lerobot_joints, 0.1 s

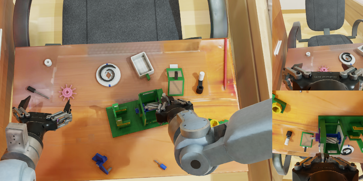R joints 15 53 -101 118 -77 -20 -60, 392 -94 128, 61 13 -78, -20 98 0, 7. L joints 88 -81 -31 -114 -6 30 6, 408 210 131, 79 -13 -60, -15 -99 2, 104. Camera 102 -2 1099, 31 -2 -95, -5 -100 0
{"right_j1.pos": 15.3, "right_j2.pos": 53.2, "right_j3.pos": -101.3, "right_j4.pos": 117.7, "right_j5.pos": -77.4, "right_j6.pos": -20.1, "right_j7.pos": -59.6, "right_grip.pos": 7, "left_j1.pos": 87.6, "left_j2.pos": -80.6, "left_j3.pos": -31.0, "left_j4.pos": -114.3, "left_j5.pos": -6.4, "left_j6.pos": 29.7, "left_j7.pos": 5.9, "left_grip.pos": 100}

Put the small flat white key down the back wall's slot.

{"right_j1.pos": 14.0, "right_j2.pos": 52.9, "right_j3.pos": -100.2, "right_j4.pos": 117.2, "right_j5.pos": -78.2, "right_j6.pos": -19.4, "right_j7.pos": -59.7, "right_grip.pos": 0, "left_j1.pos": 87.6, "left_j2.pos": -80.6, "left_j3.pos": -31.0, "left_j4.pos": -114.3, "left_j5.pos": -6.4, "left_j6.pos": 29.7, "left_j7.pos": 5.9, "left_grip.pos": 100}
